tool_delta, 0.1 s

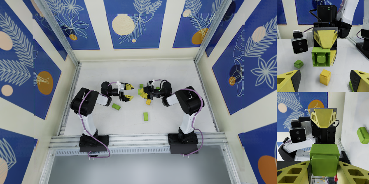R 4 801 460, -100 0 0, 0 100 -3, 31. L -50 800 465, 100 0 -1, -1 -1 -100, 67. Camera 965, -1 86 51, 100 1 0

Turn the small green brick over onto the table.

R500500500500500500469 L500495519503500501499
